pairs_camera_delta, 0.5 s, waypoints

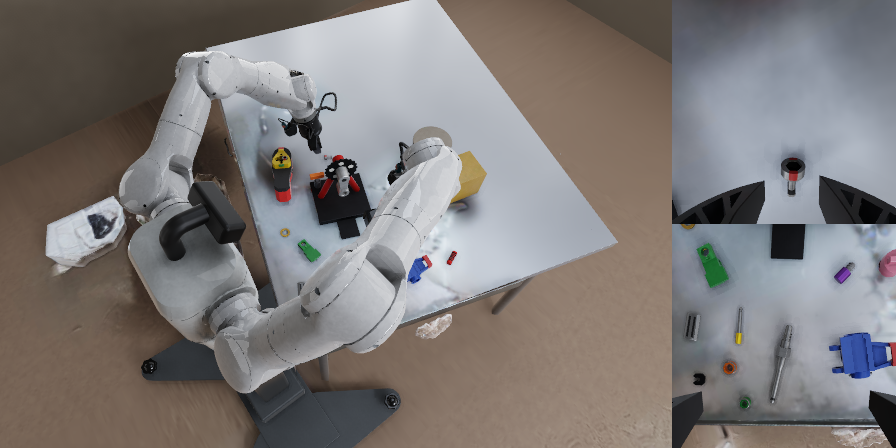R 128 7 998, -17 37 91, 95 -20 25, 89. L -60 -255 1462, 20 48 85, -15 -85 51, 38. Camera 1199, 0 -51 -86

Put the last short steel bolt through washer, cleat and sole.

R: position x=+0 y=+0 z=+0 rotation rx=+0.0 ry=+0.1 rz=+0.0 | L: position x=+13 y=-1 z=+8 rotation rx=+0.6 ry=-0.6 rz=+2.8 grip=+1
